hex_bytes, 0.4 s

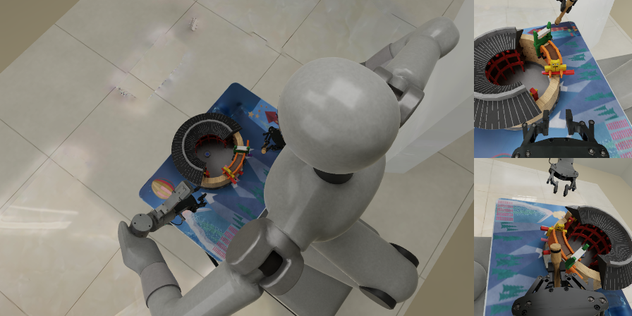R 96 1249 431, -75 45 -49, -65 -33 68, 8. L -128 1271 278, 61 58 55, 67 0 -74, 25. Camera 1431, 0 95 30, 100 0 0

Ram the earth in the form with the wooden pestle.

5258627BEC174DD3E0FFF800800800800800800A2D
